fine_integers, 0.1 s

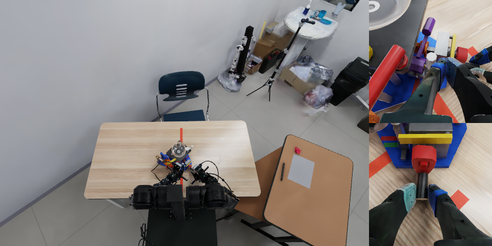R 265 -80 20, 59 58 -56, 70 -71 -1, 13. L 278 -22 69, 72 -56 -40, -59 -81 8, 0. Camera -172 -30 1359, 53 0 -85, -1 -100 -1
26459,-8044,2017,-23085,-9340,-12265,1277,27808,-2239,6919,22436,-6682,14209,0

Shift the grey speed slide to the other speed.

26461,-8046,2018,-23101,-9334,-12283,1022,27655,-2397,7008,22920,-7696,13981,0
